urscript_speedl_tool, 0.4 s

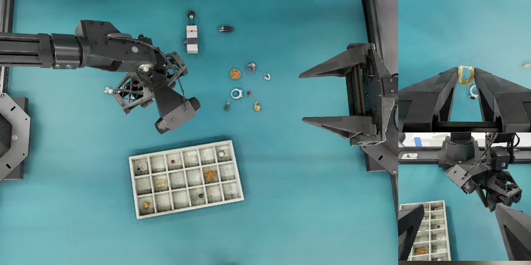R 169 520 161, -100 9 -1, -1 0 100, 64. L -101 742 235, -4 100 -1, -81 -3 -59, 14. Camera 794, 0 98 20, 100 0 0

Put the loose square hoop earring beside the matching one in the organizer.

speedl(in_tool([0.000, 0.000, 0.000, 0.00, 0.00, 0.00]), a=5) # right
rq_move(0) # right
speedl(in_tool([0.102, 0.065, -0.002, 0.00, 0.01, -0.68]), a=5) # left
rq_move(255) # left
